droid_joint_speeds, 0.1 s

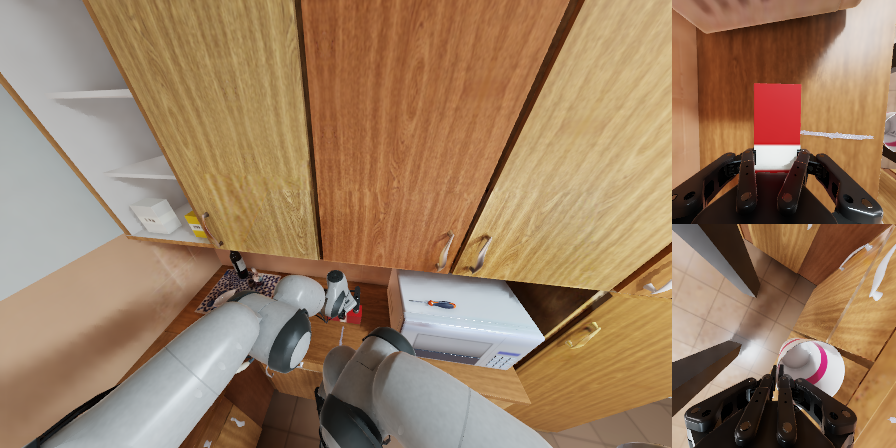R joints 51 96 0 -95 14 197 -71, 299 -1 -46, 11 3 -99, 94 32 12, 7. L joints -26 90 -1 -59 -4 159 75, 642 -22 101, 14 -12 -98, -98 12 -16, 55. Camera 71 -9 1068, 82 3 -57, 2 -100 -2

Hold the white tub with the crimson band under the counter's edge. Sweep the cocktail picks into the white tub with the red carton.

[0.00, 0.01, 0.00, 0.05, -0.01, -0.04, 0.00, 1.00, 0.00, 0.02, 0.00, 0.03, 0.00, -0.02, 0.02, 0.66]
